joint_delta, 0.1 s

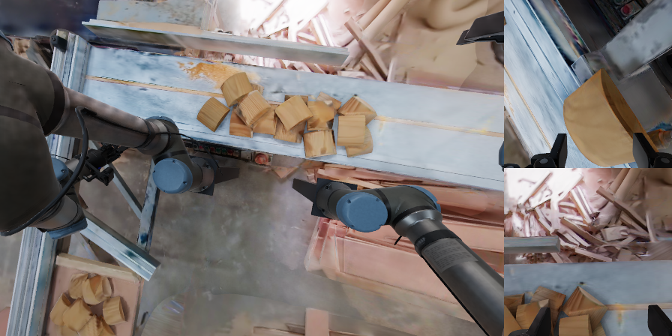R joints -73 -55 -112 -78 84 15, 377 -358 508, 45 1 -89, 0 -100 -1, 87. L joints 34 -89 -135 -83 64 259, 89 612 167, 64 -23 -73, -56 51 -65, 60. Camera 75 -2 857, 0 9 -100, 17 -98 -9

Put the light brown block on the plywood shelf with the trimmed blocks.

R500500500500500500501 L634389435513408432501
